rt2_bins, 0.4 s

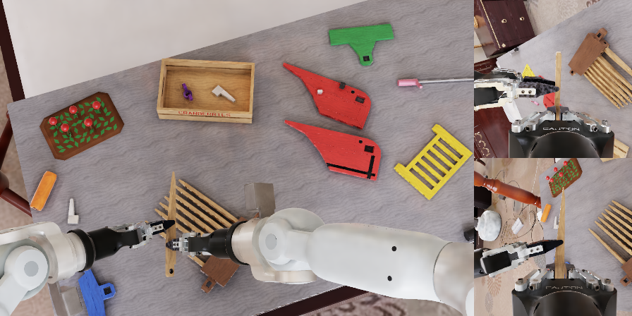R 406 69 344, 29 62 -73, -5 -75 -66, 17. L 446 68 347, 19 -78 -59, 28 62 -73, 7. Camera 164 15 1458, 32 -8 -95, -25 -97 0

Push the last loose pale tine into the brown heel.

0 128 128 128 128 128 128 179 128 128 128 128 126 128 255
